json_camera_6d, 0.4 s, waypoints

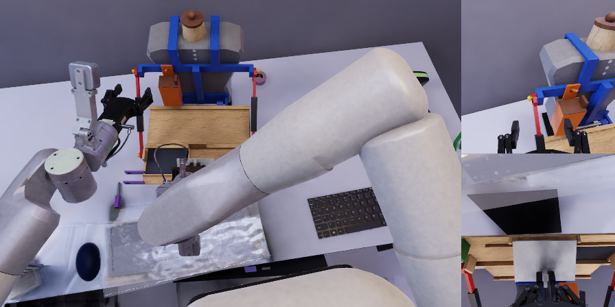R -83 32 741, 0 -22 98, -100 1 0, 8. L -222 -139 720, 19 -70 69, 98 13 -13, 64. Camera 848, 0 -39 -92
{"right": {"position": [-0.083, 0.032, 0.741], "rotation": [0.007, 0.975, 0.221, -1.000, 0.006, 0.004], "gripper": 0.008}, "left": {"position": [-0.222, -0.139, 0.720], "rotation": [0.002, -0.701, -0.713, 0.983, 0.134, -0.129], "gripper": 0.064}}

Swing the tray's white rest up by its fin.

{"right": {"position": [-0.082, 0.031, 0.741], "rotation": [0.011, 0.974, 0.227, -1.000, 0.010, 0.004], "gripper": 0.020}, "left": {"position": [-0.223, -0.138, 0.719], "rotation": [0.002, -0.701, -0.713, 0.982, 0.134, -0.129], "gripper": 0.065}}
